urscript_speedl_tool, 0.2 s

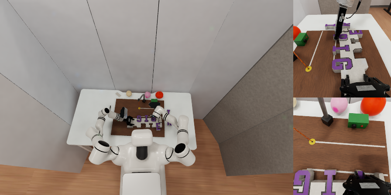R 94 1411 554, -1 96 27, 100 0 3, 12. L -113 1395 490, 66 76 2, 2 1 -100, 44. Camera 1452, 1 88 48, 100 -1 0

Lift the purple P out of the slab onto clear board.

speedl(in_tool([0.007, 0.001, -0.030, 0.00, 0.00, 0.00]), a=5) # right
rq_move(254) # right
speedl(in_tool([0.000, 0.000, 0.000, 0.00, 0.00, 0.00]), a=5) # left
rq_move(74) # left
